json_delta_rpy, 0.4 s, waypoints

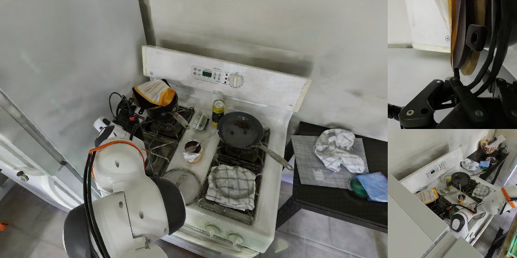R 733 467 128, 99 12 -6, -6 0 -100, 42. Camera 152 -8 816, 59 18 -79, 29 -96 0

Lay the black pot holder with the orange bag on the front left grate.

{"arm": {"position": {"x": -27.9, "y": -24.1, "z": 11.1}, "rotation": {"roll": -0.1, "pitch": 0.1, "yaw": -4.2}}}
